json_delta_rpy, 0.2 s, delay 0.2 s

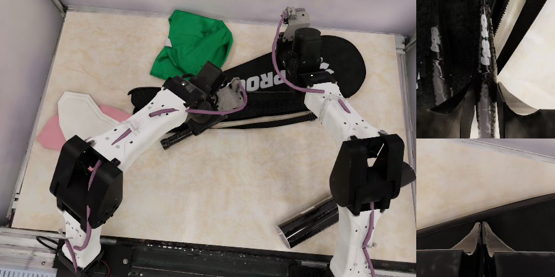R 639 -147 48, 83 20 -51, 24 -97 1, 0. L 382 65 31, 13 -24 -96, -83 -56 3, 25. Camera 154 23 771, 25 2 -97, 10 -99 0

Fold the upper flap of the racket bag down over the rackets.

{"right": {"position": {"x": -0.1, "y": 0.1, "z": 0.4}}, "left": {"position": {"x": 8.7, "y": 4.7, "z": -0.4}, "rotation": {"roll": -0.1, "pitch": -0.2, "yaw": -1.4}, "grip": 0.00}}
